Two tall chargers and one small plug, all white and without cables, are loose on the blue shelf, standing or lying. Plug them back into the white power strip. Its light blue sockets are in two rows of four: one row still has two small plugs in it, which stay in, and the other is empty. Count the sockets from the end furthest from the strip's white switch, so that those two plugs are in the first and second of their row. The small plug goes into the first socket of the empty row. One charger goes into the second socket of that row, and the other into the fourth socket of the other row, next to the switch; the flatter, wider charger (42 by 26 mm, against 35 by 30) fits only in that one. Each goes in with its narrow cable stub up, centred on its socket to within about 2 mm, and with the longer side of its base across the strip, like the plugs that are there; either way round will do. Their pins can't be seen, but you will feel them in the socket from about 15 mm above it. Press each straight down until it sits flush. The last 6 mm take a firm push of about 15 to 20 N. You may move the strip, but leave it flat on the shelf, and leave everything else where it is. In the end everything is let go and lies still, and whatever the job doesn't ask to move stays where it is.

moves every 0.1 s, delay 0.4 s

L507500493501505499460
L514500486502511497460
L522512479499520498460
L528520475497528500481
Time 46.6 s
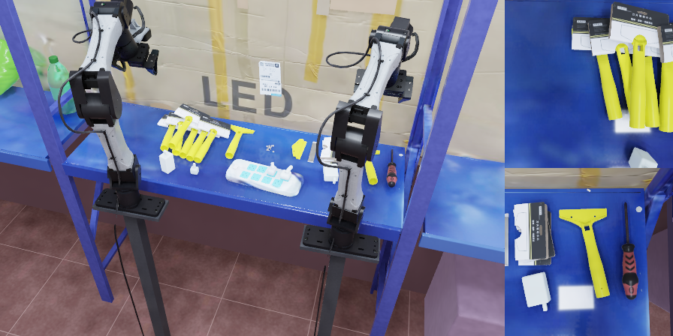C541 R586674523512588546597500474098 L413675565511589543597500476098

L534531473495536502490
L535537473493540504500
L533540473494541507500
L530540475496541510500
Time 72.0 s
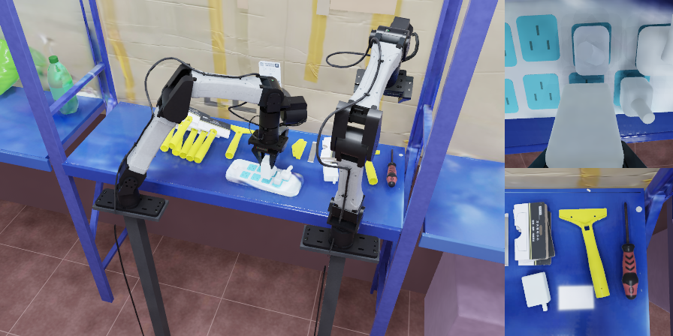C541 R586674522512588546597500474098 L508727514497600498592501462030

L495531498499500509490
L490536496498500511490
L486546495497500514490
L481556494497500517490
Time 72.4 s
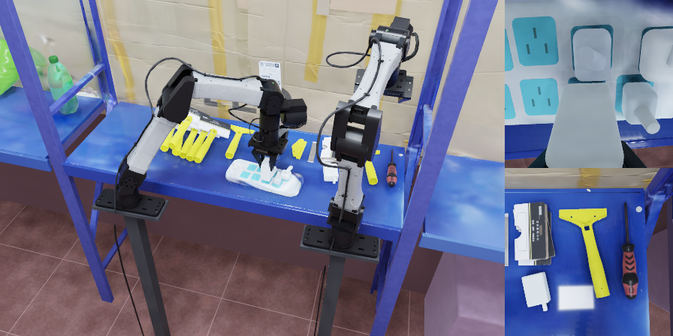C541 R586674522512588546597500474098 L509730514497600498592502462030

L476564493496500520490
L471572491495500523490
L466578490495501526490
L467576491495501526490
L468572491495501524490
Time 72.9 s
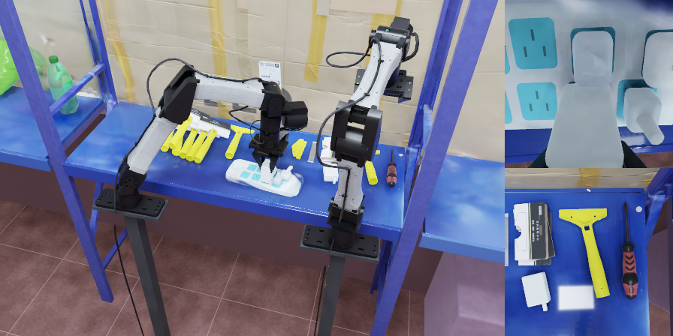C541 R586674522512588546597500474098 L509731514496600497593502463030

L481546494497501516490
L493520497500501507490
L499507499501501503490
L501498500501501500490
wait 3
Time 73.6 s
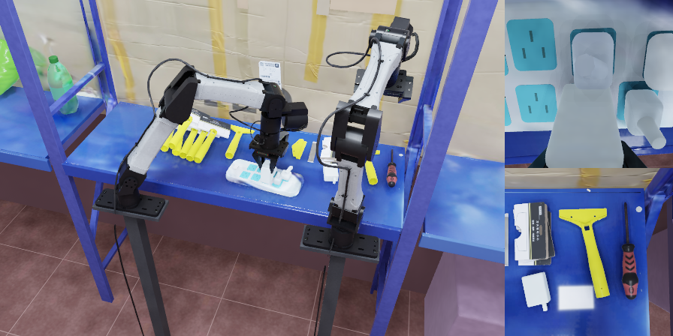C541 R586674522512588546597500474098 L509731514496600497593503462030

hold
R495503496503499499470 L501500500501501501514
R490506492506498497470 L501500500501501501514
R483523490509497497483 L500480501502500499511
R478534493512495497500 L498462504502499497500
R476548498513494497500 L484455510502498499500
R477553505515494497500 L469455514502497501500
R477554509517494497500 L450455519502498501540
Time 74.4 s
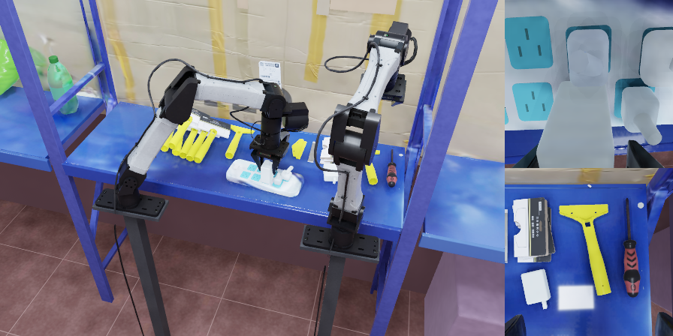C541 R584678519512587548597500475069 L509730513497600497592502461042

R477552510519495497500 L437455526503498500540
R478550511520496497500 L430461532504498498538
R478549511520496498500 L433468533505499495517
R482545512518498498500 L434476532505500496509
